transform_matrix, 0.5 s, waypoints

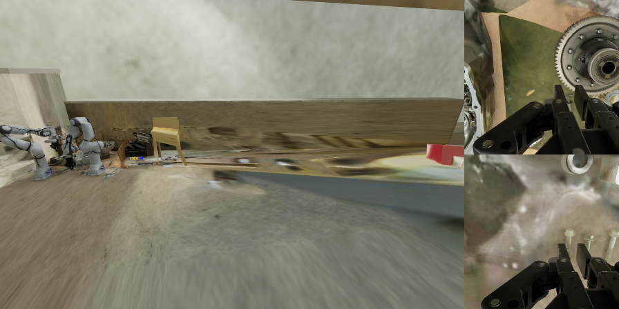R 99 45 23, -9 -1 -100, 0 -100 1, 16. L 331 283 214, 0 0 -100, -1 100 0, 17. Camera -2819 -1555 1229, 92 -17 -36, -19 -98 0
right matrix: 0.996 0.000 -0.087 0.099 -0.001 -1.000 -0.015 0.045 -0.087 0.015 -0.996 0.023; gripper: 0.016
left matrix: -1.000 -0.006 -0.004 0.331 -0.006 1.000 -0.003 0.283 0.004 -0.003 -1.000 0.214; gripper: 0.017

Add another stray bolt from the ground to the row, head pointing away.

right matrix: 0.994 -0.016 -0.109 0.099 -0.017 -1.000 -0.008 0.044 -0.109 0.010 -0.994 0.046; gripper: 0.017
left matrix: -1.000 -0.006 -0.003 0.331 -0.006 1.000 -0.001 0.283 0.003 -0.001 -1.000 0.214
